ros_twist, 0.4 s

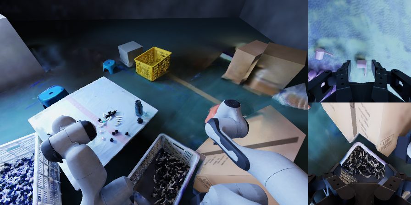R 326 -299 311, 0 -3 -100, -100 -5 0, 85. L 458 721 31, 0 -1 -100, -55 83 -1, 41. Camera -89 80 1114, 67 -1 -74, -2 -100 -1

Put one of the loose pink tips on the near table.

right_twist: {linear: {x: 0.000, y: 0.000, z: 0.000}, angular: {x: 0.00, y: 0.00, z: 0.00}}
right_gripper: {position: 0.085}
left_twist: {linear: {x: -0.001, y: -0.001, z: -0.011}, angular: {x: 0.00, y: 0.00, z: 0.00}}
left_gripper: {position: 0.041}
